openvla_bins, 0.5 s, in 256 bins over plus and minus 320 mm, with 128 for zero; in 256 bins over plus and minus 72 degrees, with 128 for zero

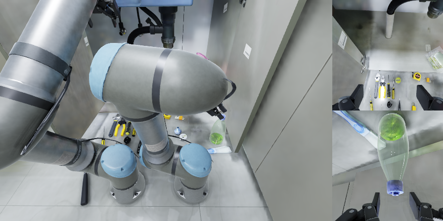R 272 16 804, 68 72 13, 48 -58 66, 52. L -245 -332 655, 0 36 93, 100 -2 1, 88. Camera 739, -2 -76 -65

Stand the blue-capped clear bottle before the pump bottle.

128 132 132 128 128 128 35 128 128 128 128 128 128 255
